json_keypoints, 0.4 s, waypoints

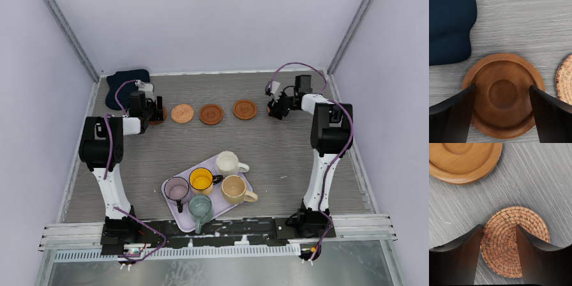R 507 -258 22, 47 60 -65, 85 -51 14, 43. L 521 269 27, 83 -7 -55, -9 -100 0, 68. Camera -174 -5 954, 49 1 -87, -3 -100 -2
{"right": {"points": [450.7, -330.1, 100.4, 479.9, -242.1, 18.1, 533.2, -273.9, 26.8]}, "left": {"points": [420.6, 277.5, 93.1, 516.8, 224.9, 27.5, 524.3, 312.4, 27.1]}}

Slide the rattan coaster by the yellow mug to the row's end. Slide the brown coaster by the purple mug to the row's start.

{"right": {"points": [437.4, -326.6, 142.4, 466.5, -241.3, 57.3, 518.4, -274.4, 64.5]}, "left": {"points": [410.6, 277.0, 133.9, 503.1, 224.8, 62.6, 510.7, 313.1, 62.8]}}
